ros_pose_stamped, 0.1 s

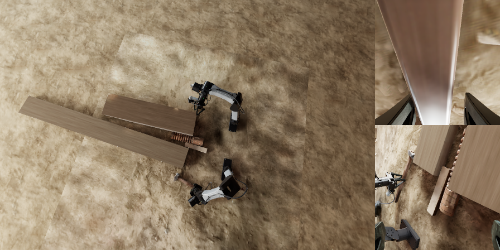R 379 -184 268, 21 80 -57, 27 -60 -75, 98. L 267 440 30, 29 -7 -96, 30 95 2, 46. Camera 379 164 1339, 4 -20 -98, -98 -21 0
right_pose: {position: {x: 0.3793, y: -0.1837, z: 0.2679}, orientation: {x: -0.882, y: -0.077, z: -0.155, w: 0.438}}
right_gripper: {position: 0.0977}
left_pose: {position: {x: 0.2667, y: 0.4399, z: 0.0304}, orientation: {x: 0.151, y: 0.977, z: -0.012, w: 0.149}}
left_gripper: {position: 0.0458}

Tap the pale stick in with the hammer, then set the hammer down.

right_pose: {position: {x: 0.3793, y: -0.1835, z: 0.2681}, orientation: {x: -0.882, y: -0.077, z: -0.155, w: 0.438}}
right_gripper: {position: 0.0982}
left_pose: {position: {x: 0.2627, y: 0.4360, z: 0.0264}, orientation: {x: 0.151, y: 0.977, z: -0.018, w: 0.146}}
left_gripper: {position: 0.0005}
